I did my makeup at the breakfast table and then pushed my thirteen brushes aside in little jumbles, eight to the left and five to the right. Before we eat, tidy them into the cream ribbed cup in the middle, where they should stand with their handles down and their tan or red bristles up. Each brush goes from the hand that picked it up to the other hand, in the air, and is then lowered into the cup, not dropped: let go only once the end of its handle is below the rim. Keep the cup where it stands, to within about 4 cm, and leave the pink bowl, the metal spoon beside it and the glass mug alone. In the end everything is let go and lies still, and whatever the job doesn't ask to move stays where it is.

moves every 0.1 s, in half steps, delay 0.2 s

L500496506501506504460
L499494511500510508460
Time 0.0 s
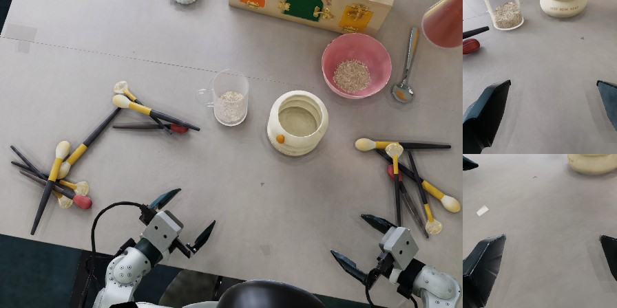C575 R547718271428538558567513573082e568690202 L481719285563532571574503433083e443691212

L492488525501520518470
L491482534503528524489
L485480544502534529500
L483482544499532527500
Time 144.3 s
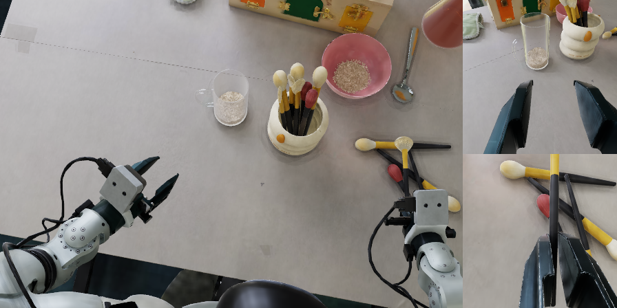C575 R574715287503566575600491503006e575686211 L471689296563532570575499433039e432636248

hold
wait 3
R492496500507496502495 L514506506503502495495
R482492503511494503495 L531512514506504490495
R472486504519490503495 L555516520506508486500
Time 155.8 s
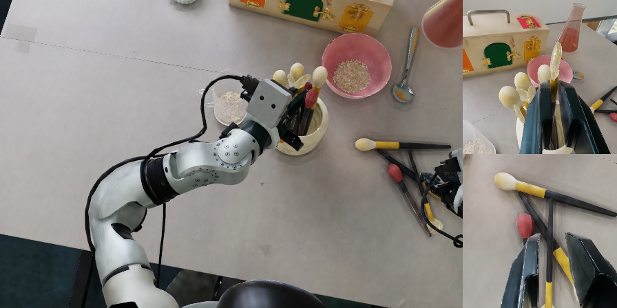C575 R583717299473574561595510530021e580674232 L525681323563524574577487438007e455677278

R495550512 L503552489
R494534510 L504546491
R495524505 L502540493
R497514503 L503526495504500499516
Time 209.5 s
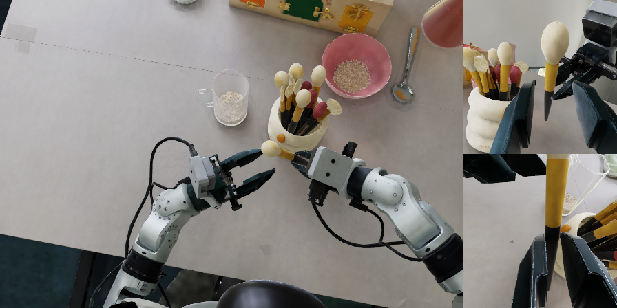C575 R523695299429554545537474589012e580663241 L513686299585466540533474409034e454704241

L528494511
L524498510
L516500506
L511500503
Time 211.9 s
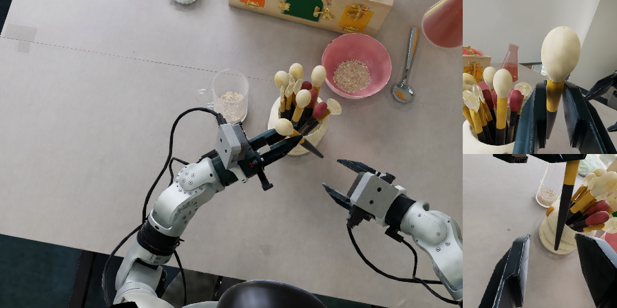C575 R537688290433541562555472578039e585655222 L525674310587482545539468413013e461699259

R559510482498534521500 L523472547477482531490
R571514470495542520540 L520482542486484539490
R567510465493544519540 L513502532493490543490
R562506460495544518530 L506512529499494548490
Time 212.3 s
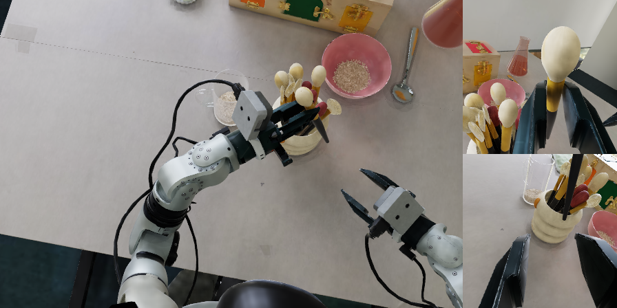C575 R547689287443534574573480566063e584651215 L529667316585502553551470419013e466691272

R560504461494542516510 L506508528502496545490
R542504472495530512500 L503508518500498531490
R536504473494524510500 L500508515498500523490
R534506474494524508500 L502502514499500519490
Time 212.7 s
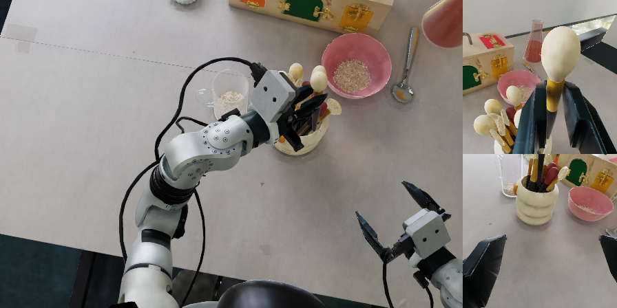C575 R556689281456532584586488549082e582644211 L531668320581521554558485420013e469682279

R536508471492524508500 L502498514500500516490
R530508475494520508500 L501500512500500515490
R527510478493518506500 L497498513501500512490
R524510481493516504500 L497496511500498508490
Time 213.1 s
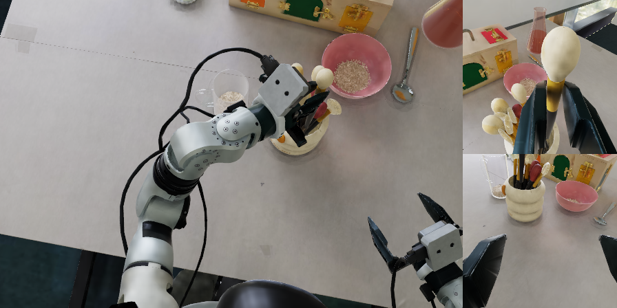C575 R560688279463531588591492541082e580640210 L532668320580528553557491419013e470678281

R522510482492514502500 L496496509
R522510482492514502500 L496494509e489486505
R524512481492514502500 L496492509e487484506
R522512482492512502500 L499492504500500500490
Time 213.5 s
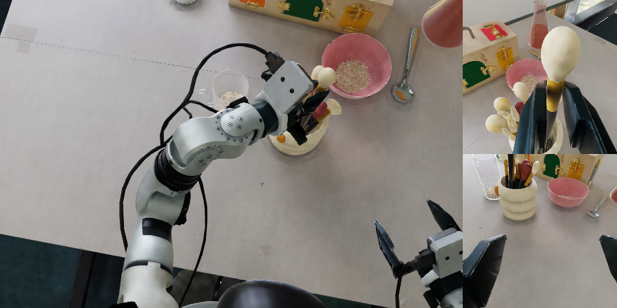C575 R562688277468531590594495535082e579639209 L531668322578532554558494419013e470676282

R517512485494508502500 L502492501
R511512489494506500500 L499494502
R509512489494504500500 L497498503
R509514489494504500500
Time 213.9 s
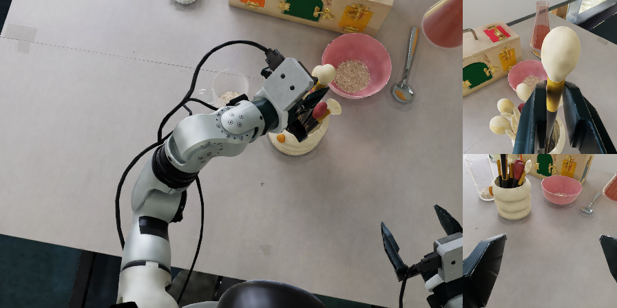C575 R564688276471531591595496531082e579638209 L532667322578531554558494419013e469674283

R509514489494504500500
R509510493
R503506497
R503504497
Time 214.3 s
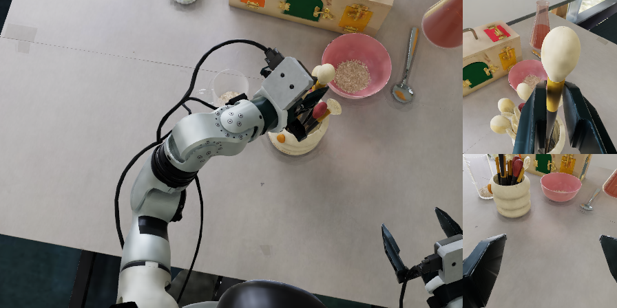C575 R564689275473533590595497530082e579637209 L531667322578532554558494419013e469674283

hold
hold
hold
hold
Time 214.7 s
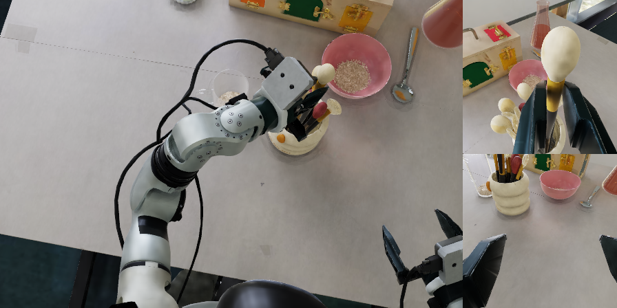C575 R565689275473534590595497530082e579637209 L531667322578532554558494419013e469674283

L500510500
L499518498
L499538496
L498552494
L496558495
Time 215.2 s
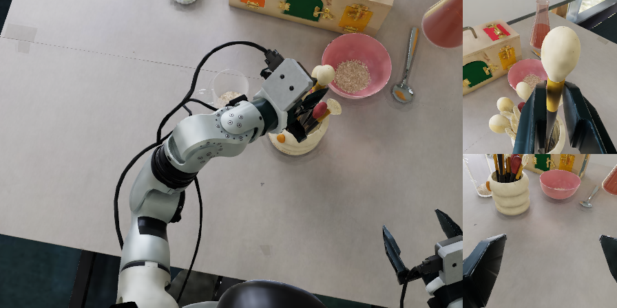C575 R565689275473534590595497530082e579637209 L531670322578532553558493419013e468676282

L498558494
L498556494
L498554494
L498546494
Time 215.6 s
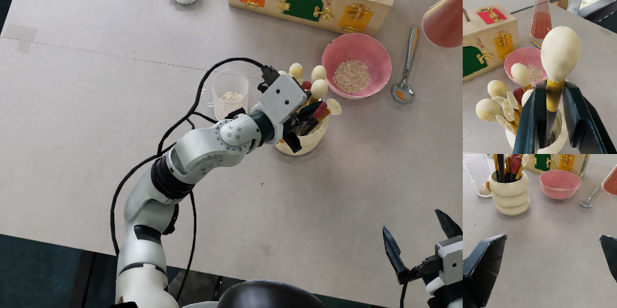C575 R565689275473533590595497530082e579637209 L531682320578532553558493419013e465683278

L499538496
L499526496502500499514
L498518499502500499512
L498510499502500499509
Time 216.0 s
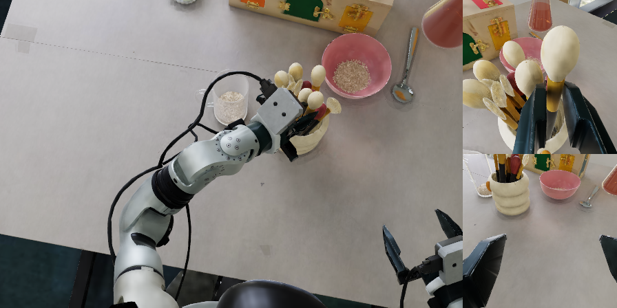C575 R565689275473533590595497530082e579637209 L531688319578532553558493419015e463686275

L498506499
L498504499
L495504497
L482494488
